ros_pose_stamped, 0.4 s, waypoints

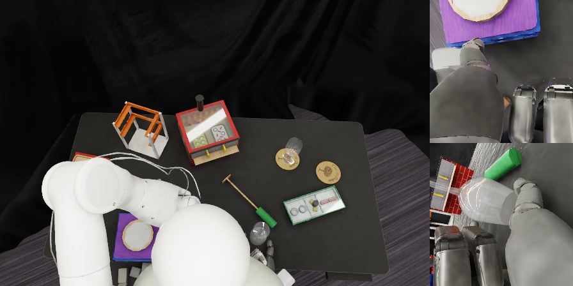R 277 -148 38, 98 -19 -5, -20 -95 -24, 79, tips -59 -53 202, -58 -144 199, -28 -76 99, -8 -78 92, 10 -84 81. L 312 141 91, 0 65 -76, 53 -64 -55, 95, tips -58 47 200, -61 161 198, -19 77 101, 2 79 94, 20 86 84. Camera 63 -15 1165, 46 2 -89, 4 -100 -1
right_pose: {position: {x: 0.2769, y: -0.1479, z: 0.0384}, orientation: {x: -0.709, y: 0.156, z: -0.688, w: 0.016}}
right_gripper: {position: 0.0789}
right_thumb: {thumb_x: -0.0589, thumb_y: -0.0527, thumb_z: 0.2022}
right_index: {index_x: -0.0580, index_y: -0.1445, index_z: 0.1993}
right_middle: {middle_x: -0.0278, middle_y: -0.0761, middle_z: 0.0992}
right_ring: {ring_x: -0.0078, ring_y: -0.0780, ring_z: 0.0925}
right_little: {little_x: 0.0101, little_y: -0.0844, little_z: 0.0814}
left_pose: {position: {x: 0.3115, y: 0.1413, z: 0.0912}, orientation: {x: -0.901, y: -0.261, z: -0.094, w: 0.333}}
left_gripper: {position: 0.0950}
left_thumb: {thumb_x: -0.0582, thumb_y: 0.0473, thumb_z: 0.1996}
left_index: {index_x: -0.0607, index_y: 0.1612, index_z: 0.1980}
left_middle: {middle_x: -0.0186, middle_y: 0.0773, middle_z: 0.1008}
left_ring: {ring_x: 0.0015, ring_y: 0.0793, ring_z: 0.0942}
left_little: {little_x: 0.0196, little_y: 0.0856, little_z: 0.0836}

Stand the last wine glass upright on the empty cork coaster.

right_pose: {position: {x: 0.2835, y: -0.1491, z: 0.0366}, orientation: {x: -0.709, y: 0.156, z: -0.688, w: 0.016}}
right_gripper: {position: 0.0816}
right_index: {index_x: -0.0580, index_y: -0.1443, index_z: 0.1993}
left_pose: {position: {x: 0.3114, y: 0.1413, z: 0.0912}, orientation: {x: -0.901, y: -0.261, z: -0.094, w: 0.333}}
